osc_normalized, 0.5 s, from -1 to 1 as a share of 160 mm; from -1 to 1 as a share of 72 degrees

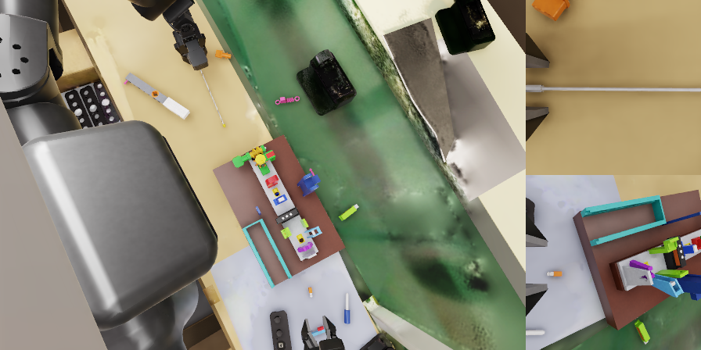R 199 -329 150, 21 55 -81, 94 -35 0, 37. L 269 542 15, -1 0 -100, -100 9 1, 39. Camera 192 -67 973, 8 16 -98, 88 -48 0

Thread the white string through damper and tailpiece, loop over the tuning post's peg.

[0.000, 0.000, 0.000, 0.000, 0.000, 0.000, 0.31, 0.001, 0.003, -0.006, 0.000, -0.005, 0.000, 1.00]
